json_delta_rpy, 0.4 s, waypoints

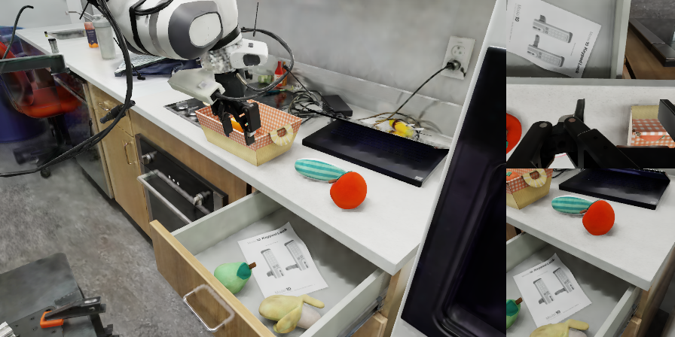R 594 168 339, 20 1 -98, -9 100 -1, 72. Camera 179 -447 695, 51 69 -51, 81 -59 0

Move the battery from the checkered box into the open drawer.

{"arm": {"position": {"x": 146.0, "y": 112.9, "z": -3.7}, "rotation": {"roll": -4.2, "pitch": -5.0, "yaw": 2.1}, "grip": 0.79}}
